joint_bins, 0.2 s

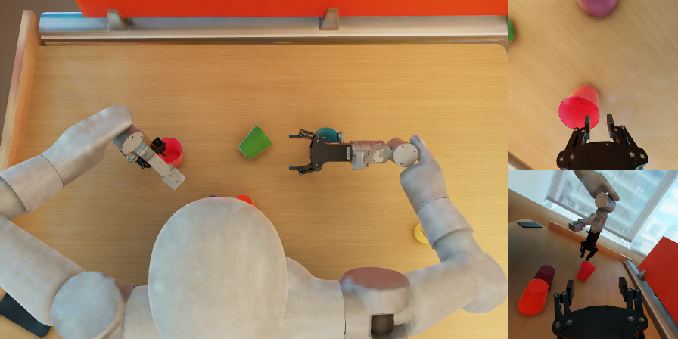R joints 24 54 -45 -77 49 -49 69, 368 -133 248, 1 100 0, 87 -1 50, 70. L joints -81 55 105 -98 7 1 -60, 404 231 113, 9 -11 -99, -73 67 -14, 27. Camera 15 -26 1257, 29 -1 -96, -1 -100 0

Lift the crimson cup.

128 128 128 128 128 128 128 254 128 127 129 130 133 122 129 93
